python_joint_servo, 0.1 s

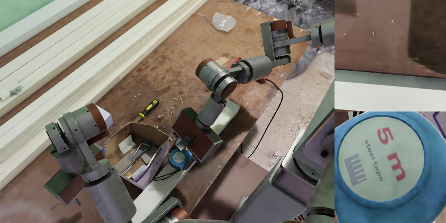R joints 147 -107 -153 -72 46 80 -1, 337 181 98, 14 47 -87, 96 -28 0, 67. L joints -116 -86 104 -108 -10 131 -21, 478 439 149, 2 2 -100, 4 -100 -2, 84. Camera 141 504 914, 35 -45 -82, -79 -61 0
right.servo_j([2.563, -1.861, -2.672, -1.255, 0.806, 1.392, -0.021])
right.gripper.move(0.067)
left.servo_j([-2.025, -1.504, 1.814, -1.879, -0.181, 2.288, -0.358])
left.gripper.move(0.084)

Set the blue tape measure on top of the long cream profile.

right.servo_j([2.502, -1.864, -2.626, -1.226, 0.750, 1.389, -0.089])
right.gripper.move(0.026)
left.servo_j([-2.019, -1.500, 1.811, -1.885, -0.182, 2.288, -0.355])
